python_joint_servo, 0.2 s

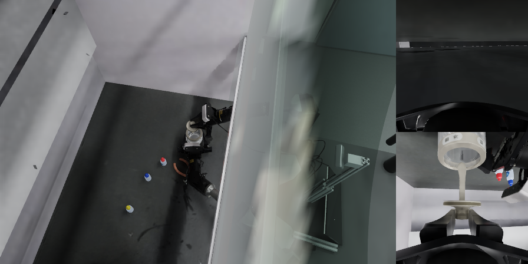R joints 15 98 -77 0 12 1, 504 -174 176, 86 21 -46, -23 97 1, 22. L joints -29 152 -126 82 -45 -70, 500 -166 45, 26 -95 -16, 97 26 1, 80. Camera 352 386 1295, 10 -42 -90, -97 -23 0
right.servo_j([0.255, 1.711, -1.344, 0.006, 0.211, 0.011])
right.gripper.move(0.022)
left.servo_j([-0.501, 2.654, -2.204, 1.433, -0.791, -1.215])
left.gripper.move(0.080)

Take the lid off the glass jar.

right.servo_j([0.255, 1.694, -1.373, -0.001, 0.218, -0.001])
right.gripper.move(0.000)
left.servo_j([-0.501, 2.659, -2.219, 1.437, -0.763, -1.234])
left.gripper.move(0.039)
